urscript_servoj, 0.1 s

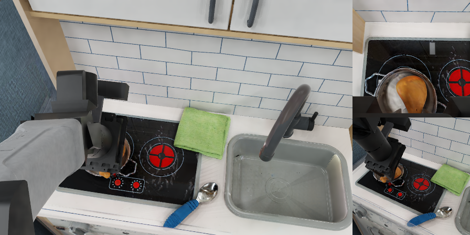R joints 12 100 57 -19 5 10, 355 66 95, 47 0 -88, 0 -100 0, 34. Camera 95 -108 679, 55 8 -83, 15 -99 0
servoj([0.2069, 1.7516, 0.9946, -0.3317, 0.0929, 0.1814])
rq_move(137)

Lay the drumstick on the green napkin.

servoj([0.2059, 1.7631, 1.0061, -0.3391, 0.0941, 0.1796])
rq_move(156)
